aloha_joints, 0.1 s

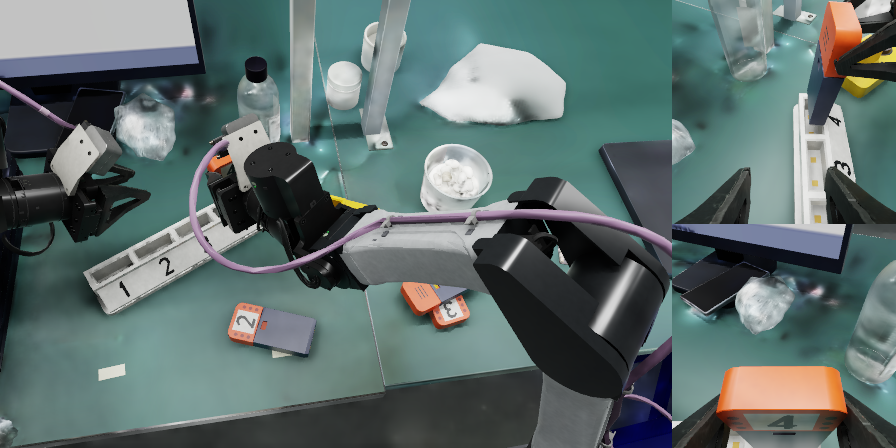R joints 42 112 63 27 13 7, 427 28 141, 81 43 -39, 47 -88 -2, 53. L joints -4 102 58 -2 47 37, 413 157 142, 42 -77 -49, -88 -48 0, 37. Camera -1 -1 707, 49 -15 -86, -16 -98 8
[-0.072, 1.772, 1.014, -0.041, 0.827, 0.646, 0.42, 0.741, 1.963, 1.092, 0.464, 0.227, 0.116, 0.59]

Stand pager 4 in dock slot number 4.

[-0.072, 1.772, 1.014, -0.040, 0.827, 0.646, 0.42, 0.740, 1.991, 1.088, 0.478, 0.225, 0.119, 0.13]
